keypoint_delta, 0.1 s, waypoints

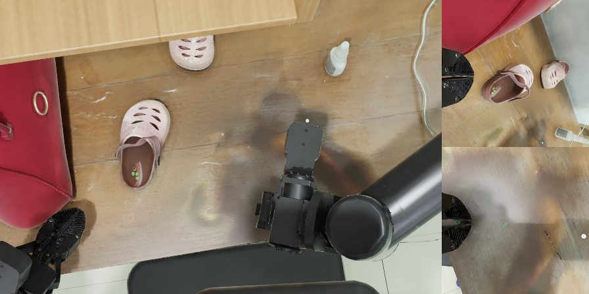R 97 1055 58, 2 100 5, 98 -1 -20, 5. L -225 981 48, 39 62 69, 87 0 -49, 0. Camera 1069, 0 99 16, 100 0 0

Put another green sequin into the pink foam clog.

R498486499505500499496500501 L500500500500500500500500500
